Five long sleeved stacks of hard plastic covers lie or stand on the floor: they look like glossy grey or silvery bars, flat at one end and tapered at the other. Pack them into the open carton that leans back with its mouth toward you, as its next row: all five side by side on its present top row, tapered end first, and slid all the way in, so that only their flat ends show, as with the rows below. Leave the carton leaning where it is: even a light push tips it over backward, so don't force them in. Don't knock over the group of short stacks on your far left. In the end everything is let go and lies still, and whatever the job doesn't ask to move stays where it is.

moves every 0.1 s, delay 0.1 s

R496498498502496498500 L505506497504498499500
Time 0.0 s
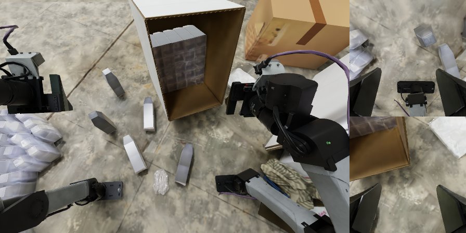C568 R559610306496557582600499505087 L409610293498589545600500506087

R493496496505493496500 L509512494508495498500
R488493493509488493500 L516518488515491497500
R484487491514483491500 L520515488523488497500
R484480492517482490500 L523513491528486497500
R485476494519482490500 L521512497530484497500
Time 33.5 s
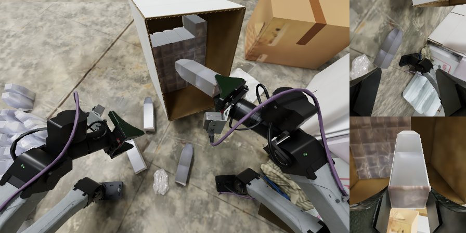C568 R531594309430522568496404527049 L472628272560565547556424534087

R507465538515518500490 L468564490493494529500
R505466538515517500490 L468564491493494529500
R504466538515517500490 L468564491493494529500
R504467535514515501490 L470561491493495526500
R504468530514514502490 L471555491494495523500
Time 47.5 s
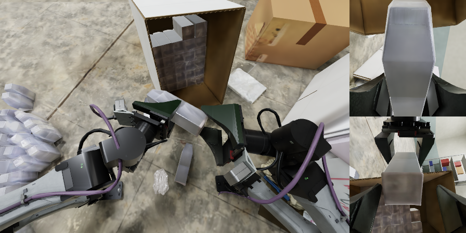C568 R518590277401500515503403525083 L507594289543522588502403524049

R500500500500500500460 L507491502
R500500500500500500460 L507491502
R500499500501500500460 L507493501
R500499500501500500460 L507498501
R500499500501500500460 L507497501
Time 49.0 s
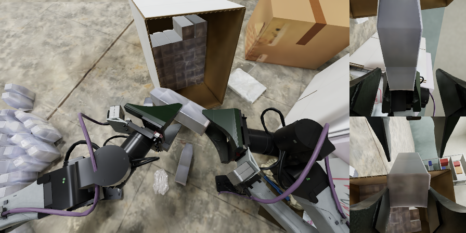C568 R520589278401500516504403524049 L506586277553514584495402520087

R519491517500506498490 L482543469501510519500
R517489519500507497490 L488556476502511526500
R515492522499508496490 L493564478502514529500
R511495526499509496490 L497568481501516531500
R508497529499511496490 L499569482500518531500
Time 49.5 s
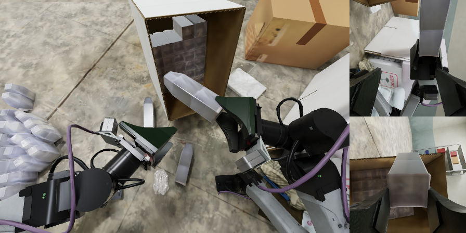C568 R527584285403501526504402520049 L503595267561521577512402517087

R504499532500512496490 L500568483500518531500
R503498536500514496490 L501570485500519531500
R501497539501516496490 L501573488499518532500
R499496540502516496490 L501575489499518533500
R499495540503517496490 L500573488499518532500
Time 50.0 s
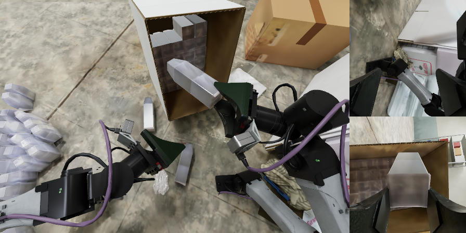C568 R526584295406506535502402521049 L506612261566539564543410511087

R500493540505517497490 L498572488499519532500
R499491540506517497490 L497571489498518531500
R499486539508517498490 L495570490498518531500
R498482540510516499490 L495567489498518531500
R498482540510516500490 L494563490498518530500
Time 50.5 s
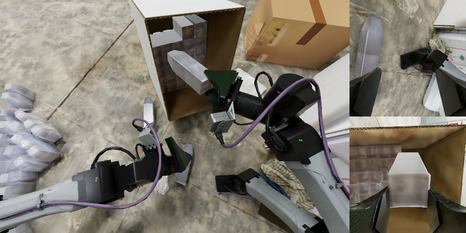C568 R522588308412513546497403523049 L510633258562561550570429500087

R497482540511515500490 L495557491497518529500
R496481539511515500490 L497550492497518528500
R497481539511514501490 L499544494496517528500
R497480537511513501490 L498541495495516528500
R501479528510510502490 L492531495496512522500
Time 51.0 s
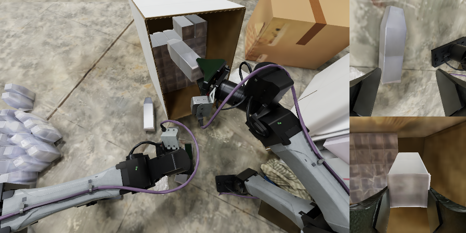C568 R518590320419515556495402520049 L515652256548579538588453487087

R501479524509509502490 L490527495494511523500
R501479521509508503490 L489523496494510523500
R500479520509507503490 L491521498493509522500
R500482519508506503490 L486523497493508522500
R501483516507505503490 L481521497492507521500
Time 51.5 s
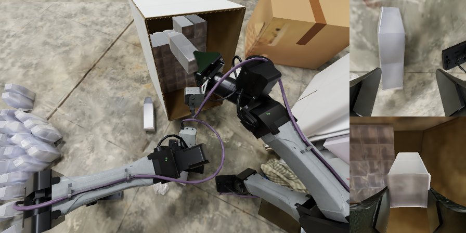C568 R516590327422515561495402517049 L521658257536588531593469478087

R502481515507505503490 L482518498492506519500
R503481513507504503490 L480516498493505517500
R503480511507504503490 L477517498493503515500
R504481510507504503490 L475518497494503513500
R504481509507504503490 L476519498495502512500
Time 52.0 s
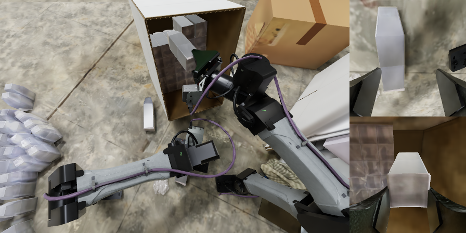C568 R515591329422515561495402517049 L523661257528592526594478474087

R505481509506504503490 L477518498495502511500
R505482509506504503490 L478517498495501511500
R504485508505504503490 L478515498495501510500
R503490506504503502490 L478513498496501509500
R503495504502503501490 L478512498496501509500
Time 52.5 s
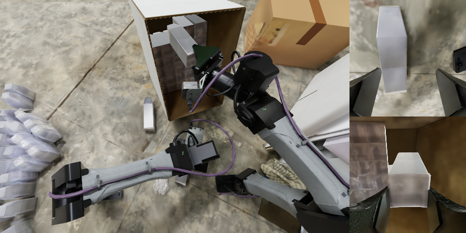C568 R515587330423510563497401512049 L523663257527593525594480474087

R502499502 L478512498496501509500
L479512497496501509500
L482511496496501508500
L487509496497501506500
L492506497498500504500
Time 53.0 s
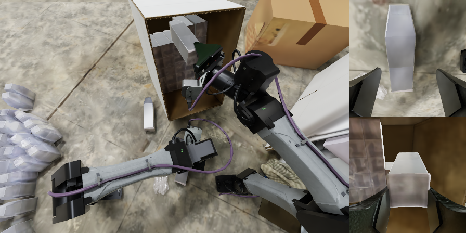C568 R516586331424509565498401511049 L519664257522595523595484474087

L496503499
hold
hold
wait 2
R499502511499501500490 L501513499499501503500
R498503522499502499490 L500526498498501507500
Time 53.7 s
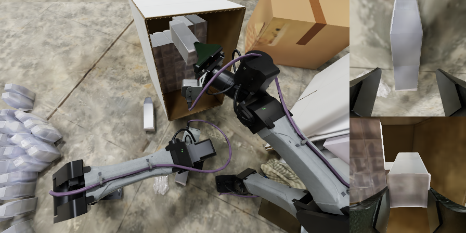C568 R516586331424509565498401511049 L517666256519596521596487473087

R495509534497503498490 L500537498497502510500
R495515540496504498490 L501538498497502510500
R497515535496503498490 L504527499498502507500
R497516535496503498490 L508514500499501503500
R497514537497503498490 L511505501
